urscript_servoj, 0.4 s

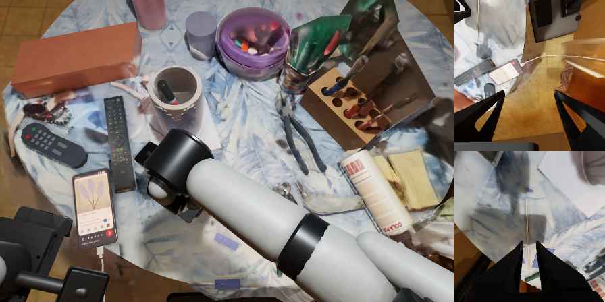R joints -38 -18 -55 -48 25 77 -6, 427 97 56, 1 0 -100, 80 -60 1, 23. L joints -59 88 -79 -127 -12 16 -58, 306 287 193, -1 0 -100, -97 26 1, 89. Camera 308 68 638, 34 -6 -94, -3 -100 5
servoj([-0.6595, -0.3229, -0.9673, -0.8366, 0.4402, 1.3485, -0.0991]) # right
rq_move(190) # right
servoj([-1.0369, 1.5403, -1.3790, -2.2181, -0.2147, 0.2857, -1.0105]) # left
rq_move(2) # left

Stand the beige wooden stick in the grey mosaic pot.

servoj([-0.6830, -0.3312, -0.9986, -0.8050, 0.4878, 1.3295, -0.0928]) # right
rq_move(187) # right
